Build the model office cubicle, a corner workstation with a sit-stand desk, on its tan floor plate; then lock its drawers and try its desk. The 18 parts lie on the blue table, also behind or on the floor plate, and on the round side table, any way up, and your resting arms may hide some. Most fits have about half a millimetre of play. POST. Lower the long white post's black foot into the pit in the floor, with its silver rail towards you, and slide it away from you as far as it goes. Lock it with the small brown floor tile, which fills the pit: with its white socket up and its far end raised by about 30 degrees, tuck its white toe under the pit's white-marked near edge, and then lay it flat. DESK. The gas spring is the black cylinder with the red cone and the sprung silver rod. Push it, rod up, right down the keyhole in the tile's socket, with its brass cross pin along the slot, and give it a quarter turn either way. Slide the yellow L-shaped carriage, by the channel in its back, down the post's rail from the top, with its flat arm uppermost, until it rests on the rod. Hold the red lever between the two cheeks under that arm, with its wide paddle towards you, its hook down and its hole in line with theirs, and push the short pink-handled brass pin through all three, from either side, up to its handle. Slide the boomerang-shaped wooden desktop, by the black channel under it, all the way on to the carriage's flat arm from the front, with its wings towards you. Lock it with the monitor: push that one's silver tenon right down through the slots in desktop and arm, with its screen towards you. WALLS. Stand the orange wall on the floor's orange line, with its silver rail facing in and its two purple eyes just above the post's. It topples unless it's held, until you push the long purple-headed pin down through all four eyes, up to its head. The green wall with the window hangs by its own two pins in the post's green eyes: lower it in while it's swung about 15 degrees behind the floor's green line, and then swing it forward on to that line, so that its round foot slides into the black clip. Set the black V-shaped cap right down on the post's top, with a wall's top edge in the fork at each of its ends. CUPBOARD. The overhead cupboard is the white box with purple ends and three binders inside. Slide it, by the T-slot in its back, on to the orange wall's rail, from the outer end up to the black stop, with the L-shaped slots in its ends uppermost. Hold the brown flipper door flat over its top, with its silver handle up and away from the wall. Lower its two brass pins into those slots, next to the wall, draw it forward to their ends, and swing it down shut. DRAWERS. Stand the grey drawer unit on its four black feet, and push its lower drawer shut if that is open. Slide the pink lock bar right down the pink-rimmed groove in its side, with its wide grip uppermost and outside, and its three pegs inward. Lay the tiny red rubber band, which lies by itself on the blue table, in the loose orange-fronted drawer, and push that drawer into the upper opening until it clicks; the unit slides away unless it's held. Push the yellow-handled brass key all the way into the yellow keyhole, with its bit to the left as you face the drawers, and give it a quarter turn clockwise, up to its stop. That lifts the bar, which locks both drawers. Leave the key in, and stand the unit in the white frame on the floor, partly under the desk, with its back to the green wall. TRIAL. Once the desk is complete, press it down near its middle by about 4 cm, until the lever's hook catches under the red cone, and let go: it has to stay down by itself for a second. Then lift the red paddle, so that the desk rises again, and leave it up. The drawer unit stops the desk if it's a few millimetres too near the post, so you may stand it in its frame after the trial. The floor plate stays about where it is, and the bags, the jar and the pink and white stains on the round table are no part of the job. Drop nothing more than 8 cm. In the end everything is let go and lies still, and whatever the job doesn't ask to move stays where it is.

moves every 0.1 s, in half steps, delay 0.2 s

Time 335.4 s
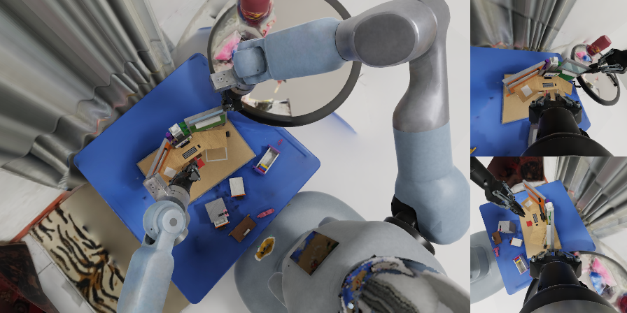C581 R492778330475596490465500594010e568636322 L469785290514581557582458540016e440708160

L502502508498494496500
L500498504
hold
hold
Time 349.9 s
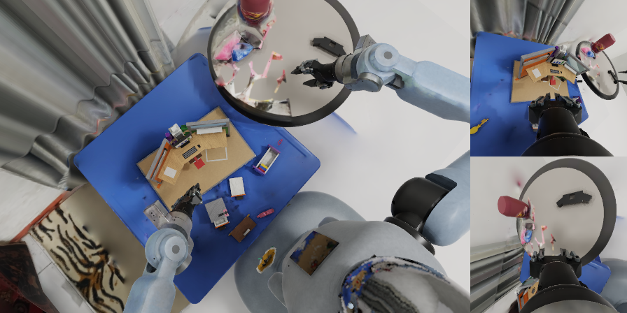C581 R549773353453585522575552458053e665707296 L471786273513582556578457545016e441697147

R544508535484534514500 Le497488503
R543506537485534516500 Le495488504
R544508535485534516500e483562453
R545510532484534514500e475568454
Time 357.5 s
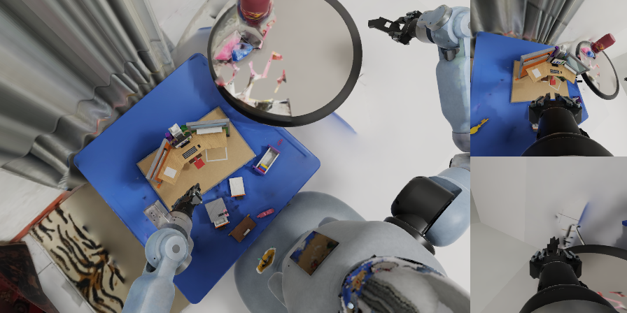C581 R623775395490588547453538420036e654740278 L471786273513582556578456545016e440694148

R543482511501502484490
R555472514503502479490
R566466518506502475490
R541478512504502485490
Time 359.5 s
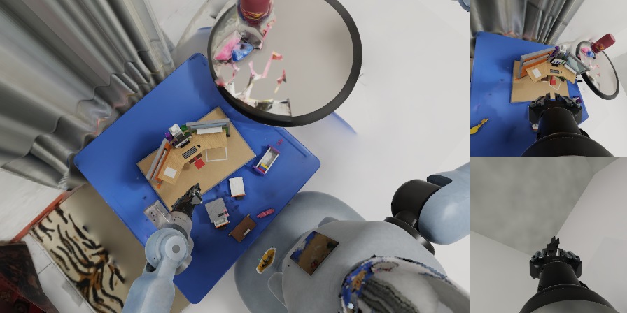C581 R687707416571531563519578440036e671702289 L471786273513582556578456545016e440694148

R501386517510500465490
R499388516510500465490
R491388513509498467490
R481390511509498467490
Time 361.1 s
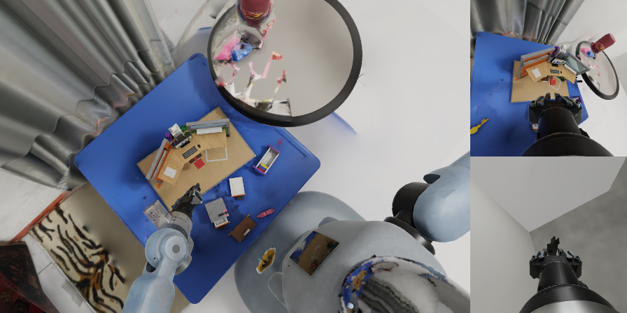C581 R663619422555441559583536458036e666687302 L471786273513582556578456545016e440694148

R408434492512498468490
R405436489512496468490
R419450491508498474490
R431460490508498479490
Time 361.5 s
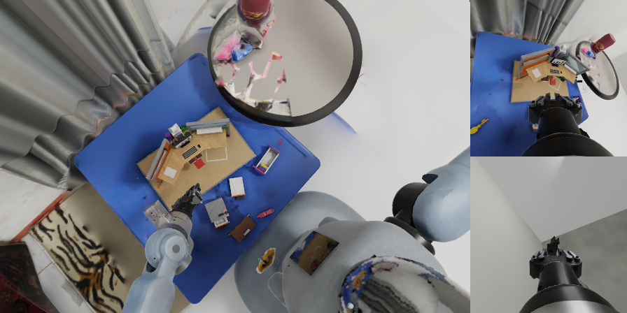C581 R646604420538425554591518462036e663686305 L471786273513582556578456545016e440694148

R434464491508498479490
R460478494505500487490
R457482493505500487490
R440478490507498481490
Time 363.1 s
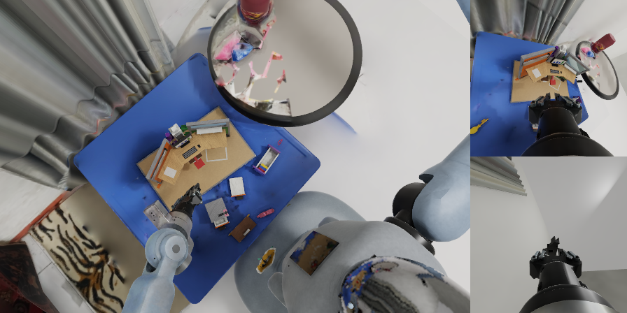C581 R600586411494408538591479464036e657683313 L471786273513582556578456545016e440694148

R424492482509498481490
R453494489506498489490
R454498486506498489490
R440502479508498483490
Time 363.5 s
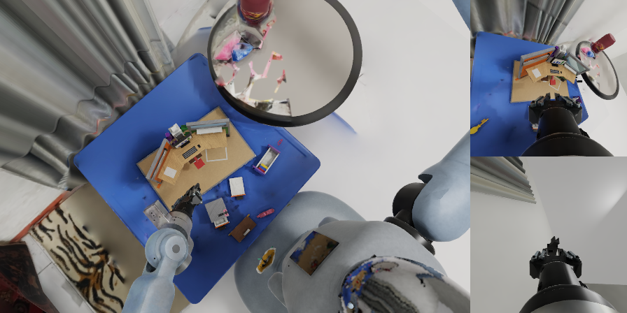C581 R587585408482408534588470464036e655682315 L471786273513582556578456545016e440694148

R426504477509496481490
R451504485506496489490
R451506485506498489490
R438510480508498483490
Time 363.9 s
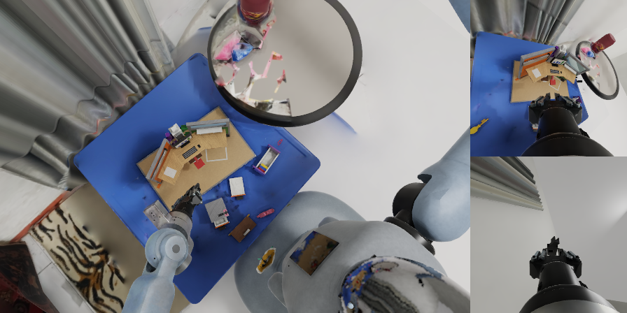C581 R578586404473408529585463462036e654682316 L471786273513582556578456545016e440694148

R426510477509496481490
R451506485506498489490
R453510484506498489490
R439514477509498485490
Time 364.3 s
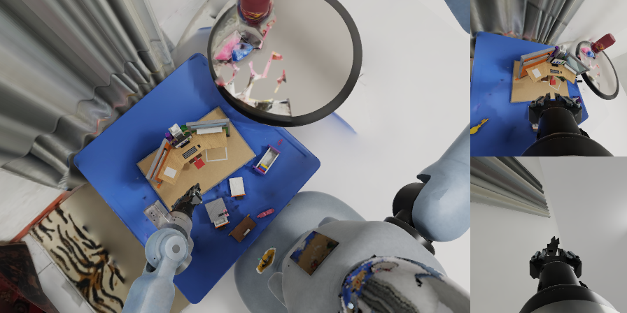C581 R565587401462411524581455461036e652681318 L471786273513582556578456545016e440694148

R427518474511496482490e481510515
R453512484506496489490e487512510
R459516488504498489490
R443522478508498483490
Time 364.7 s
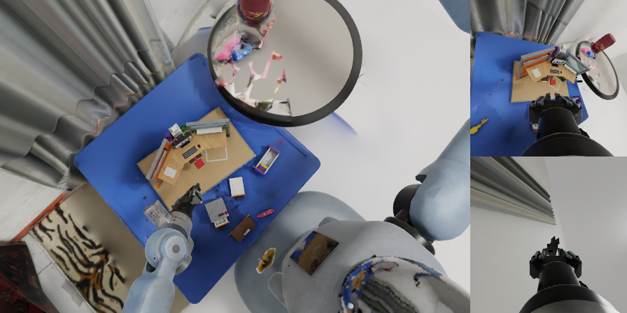C581 R555589396453414518576450459036e650681320 L471786273513582556578456545016e440694148

R429526471511496482490
R455514479507496490490
R457516482506496489490
R445524477509496485490
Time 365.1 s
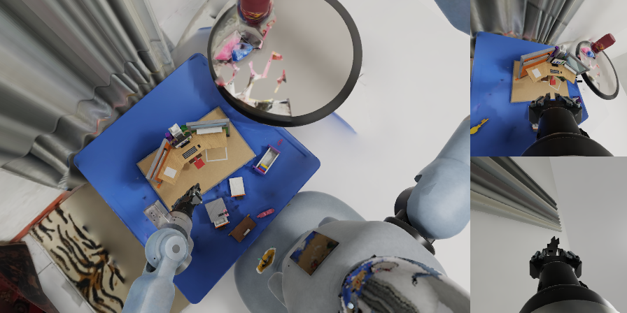C581 R545593393444418513571444457036e648682321 L471786273513582556578456545016e440694148

R439524473509496485490
R458516480506498489490
R469514481507498490490
R468516479507496492490
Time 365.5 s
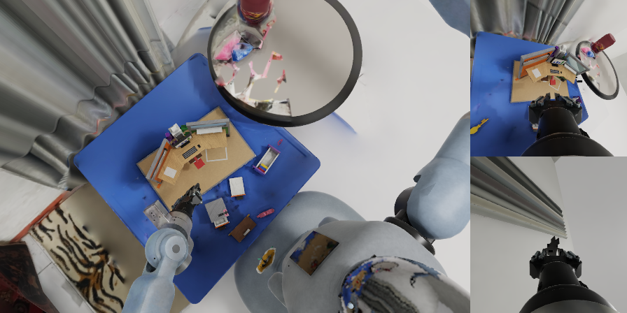C581 R534598389435424508565439455036e645682323 L471786273513582556578456545016e440694148

R468518484506496493490
R474514488504498494490
R480512489502498495490
R482510489503498497490
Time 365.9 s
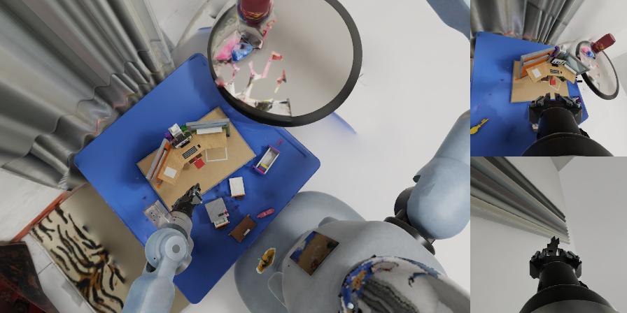C581 R528601386431428504562438453036e644682324 L471786273513582556578456545016e440694148

R483508488503498497490e494510505
R486508489e494510505
R487506491501496497490
R484508490503496497490
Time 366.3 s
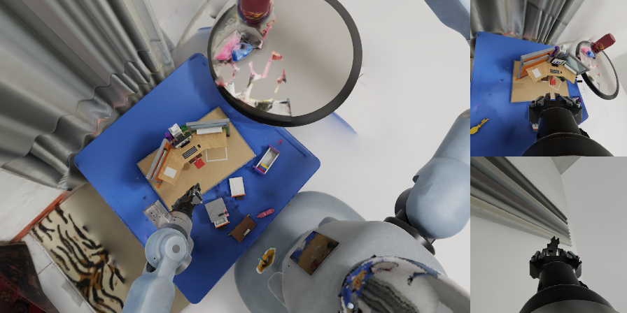C581 R526603385429430503560437452036e643683324 L471786273513582556578456545016e440694148

R488504492
R494502496
R496502495
R498502496
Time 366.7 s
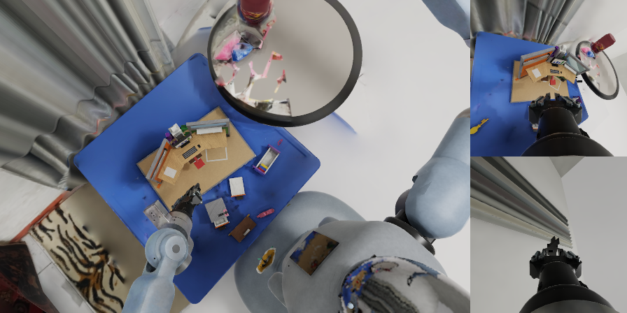C581 R524604384428431502560436452036e642683325 L471786273513582556578456545016e440694148

hold
R497500497
R497500497
R498500496
R498502496
R497502497
R497500497
R497500497
R498500496
R498502496
R474516486505498491490
R450532472510498484490
R441536468512496483490
R461522476507496490490
R466526478507496490490
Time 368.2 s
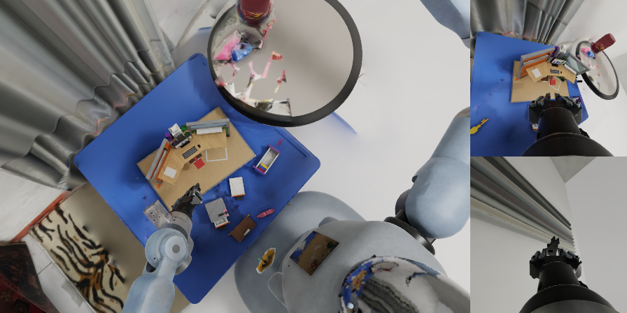C581 R518609381423436498555434449036e641683326 L471786273513582556578456545016e440694148

R458540471511496486490
R449548466512494483490
R468528477507496490490
R468528477507496490490
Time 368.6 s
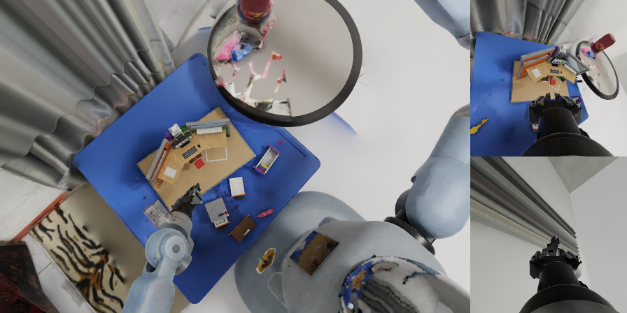C581 R511615377418443494551433446036e639684327 L471786273513582556578456545016e440694148

R458538471511496486490
R448548464512494483490
R469528477507496490490
R471532476507496492490
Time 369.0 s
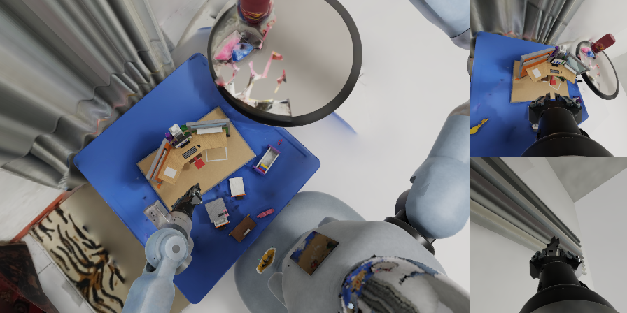C581 R503622372413452488546432442036e637684328 L471786273513582556578456545016e440694148

R464544470512494488490
R457554463513492485490
R474534477507496490490
R477532478507496490490
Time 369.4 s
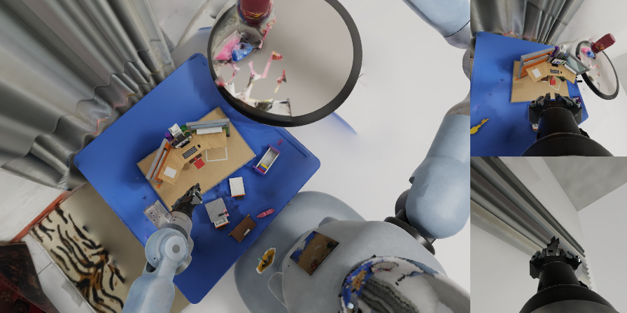C581 R495632367409462482540433438036e635684330 L471786273513582556578456545016e440694148

R466546469512494488490e484510508
R459556464513494485490e478512510
R474534477507496490490
R478534477509494491490
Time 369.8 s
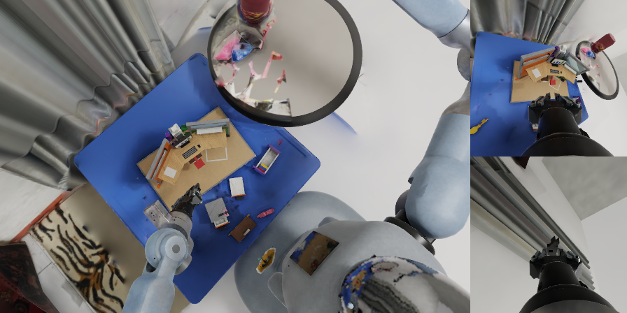C581 R490640363407470478537434434036e633684331 L471786273513582556578456545016e440694148

R473550470514494487490
R469562466513494485490
R480536476507494492490
R479536474507494492490
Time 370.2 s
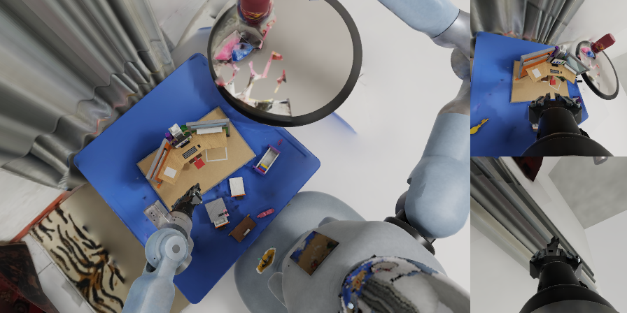C581 R484651358405482473532437429036e630686332 L471786273513582556578456545016e440694148

R474552472512494488490
R470564463515492484490
R480538472509494491490
R484536474510494493490
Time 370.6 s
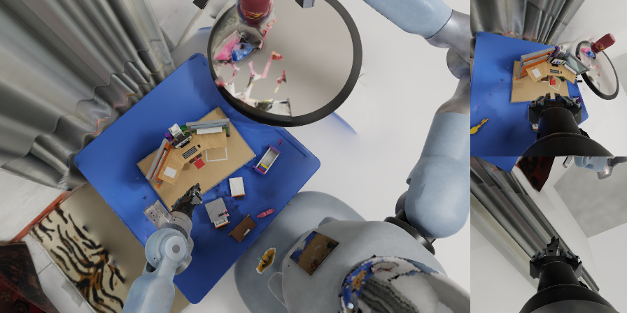C581 R479661353405492469529441425036e628686333 L471786273513582556578456545016e440694148

R482552471513492490490
R477564464514490487490
R487540475509494491490e491488504
R487538477509494491490e491486504
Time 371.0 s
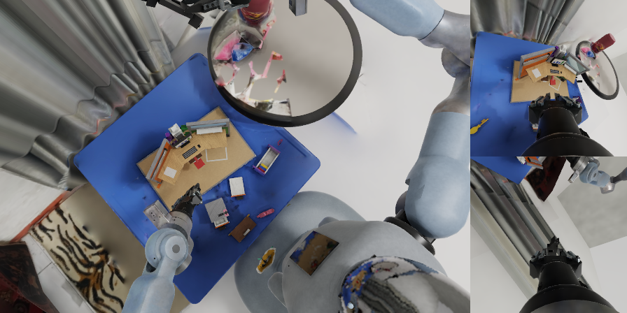C581 R476669349406500466528445422036e625686334 L471786273513582556578456545016e440694148

R485550472513492490490
R481564467515490489490
R487542475510494493490
R489542476510494493490
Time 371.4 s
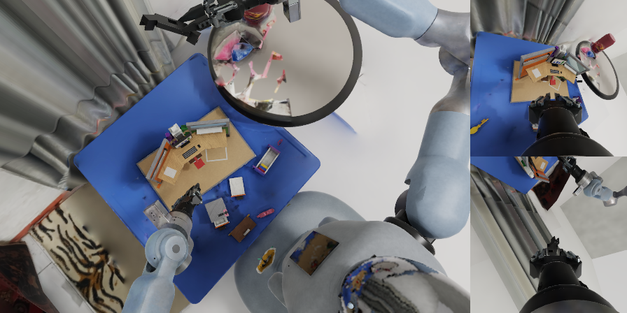C581 R473681344408512462528450418036e623685335 L471786273513582556578456545016e440694148

R489556472515492489490
R486568465516488486490
R490542474508492494490
R493540479508492494490
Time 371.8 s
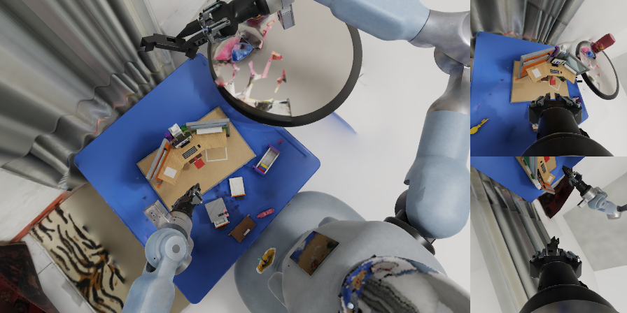C581 R471692340411522459528457414036e620685336 L471786273513582556578456545016e440694148

R494558477516490491490e485488505
R490570469517490488490e480486505
R494542477510492493490
R494540477511492495490
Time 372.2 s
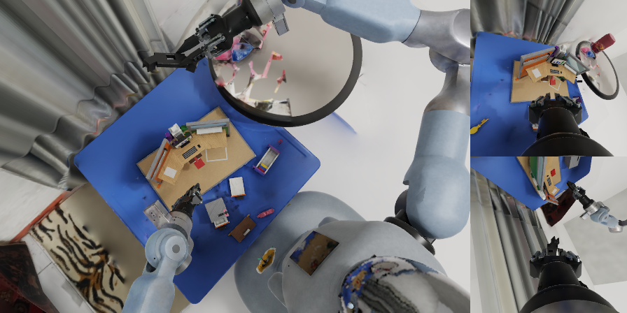C581 R469702337415530457531462413036e617684336 L471786273513582556578456545016e440694148

R493556475516490492490
R494570468517486490490
R495542474510490493490
R497544479510492493490
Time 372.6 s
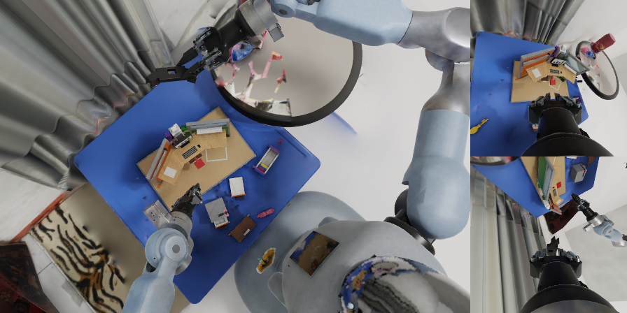C581 R468714333420541456534471411036e614683337 L471786273513582556578456545016e440694148

R498560477516488492490
R496570467519486489490
R497542475510490493490
R498542477511490495490
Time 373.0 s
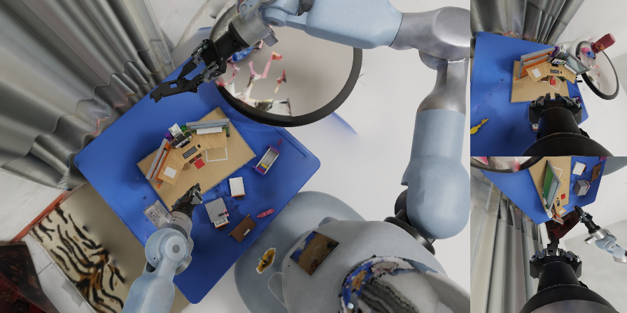C581 R467724330424548456538478410036e611683338 L471786273513582556578456545016e440694148

R499558478517488494490
R499572470518484492490
R498572468518482492490
R499572470519482493490
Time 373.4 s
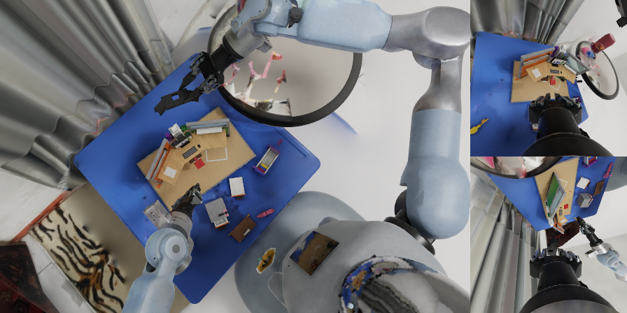C581 R467736325431558457545487412036e607684339 L471786273513582556578456545016e440694148

R500566471517484494490
R489562466515486493490
R474556463511488495490
R473548464510490498490
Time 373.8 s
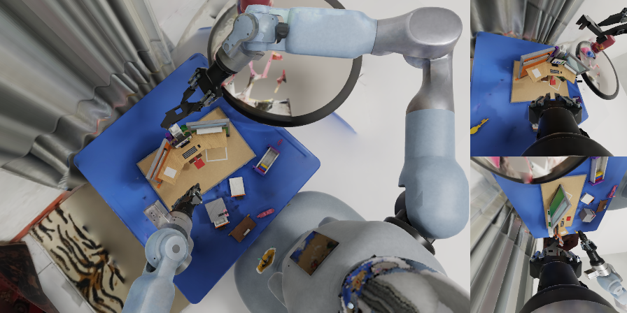C581 R467750321439567458554496416036e601684339 L471786273513582556578456545016e440694148

R485532481505494497490
R492528488
R493530494
R495534494
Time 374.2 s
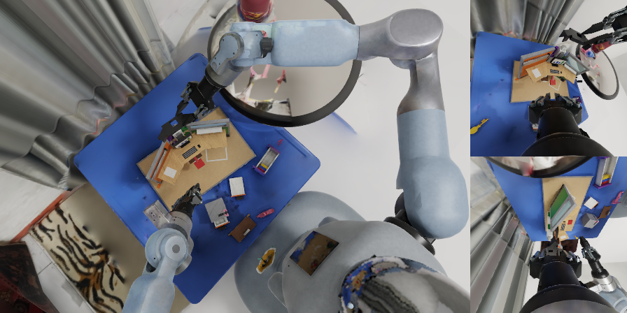C581 R462758315442570459559500419036e594686340 L471786273513582556578456545016e440694148

R495528494
R497522495
R497518495
R497514495
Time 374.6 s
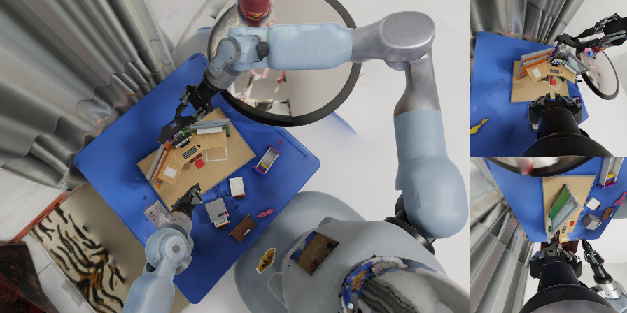C581 R461763315443571458559500419036e592688340 L471786273513582556578456545016e440694148

R497514495
R497516495
R497516493
R499510494
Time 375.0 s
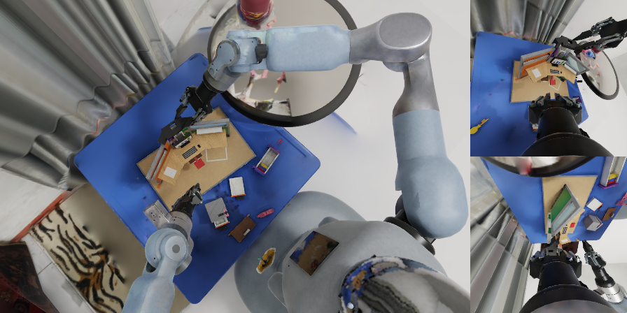C581 R461766315443571458559500419036e591689339 L471786273513582556578456545016e440694148

R500506496
R500502496
R500502496
R500502496
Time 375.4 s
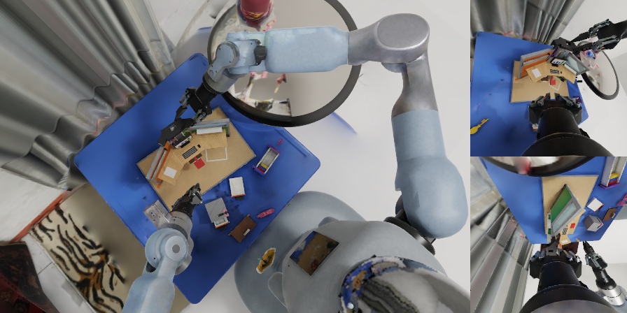C581 R460767314443571458559500419036e590690339 L471786273513582556578456545016e440694148

R500502496
R500502496
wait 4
R500502500
R499504503
R499508503
R499510503
R501506502
hold
hold
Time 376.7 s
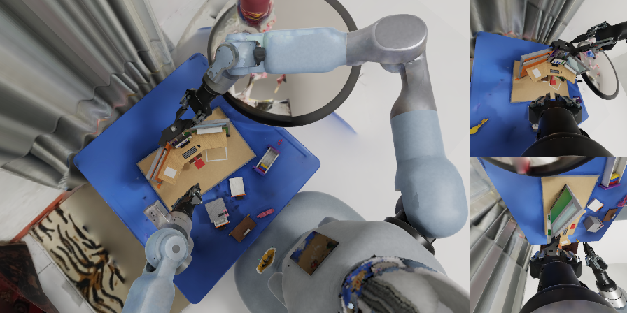C581 R460769314443571458559500419036e590690339 L471786273513582556578456545016e440694148

hold
R499502503
R497506503
R499510503
R500512500
R500514500
